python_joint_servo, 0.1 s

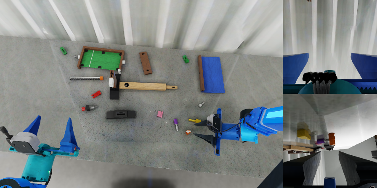R joints -22 133 56 -37 -57 -112, 285 -212 52, 13 85 -51, -97 20 9, 37. L joints 1 4 1 -2 4 -2, 246 236 276, 99 -5 -9, 4 100 -5, 84. Camera 138 -2 750, 38 2 -92, 4 -100 0
right.servo_j([-0.379, 2.314, 0.981, -0.652, -1.002, -1.959])
right.gripper.move(0.037)
left.servo_j([0.019, 0.063, 0.022, -0.040, 0.065, -0.040])
left.gripper.move(0.084)

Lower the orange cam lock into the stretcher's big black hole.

right.servo_j([-0.397, 2.373, 1.014, -0.711, -0.989, -2.158])
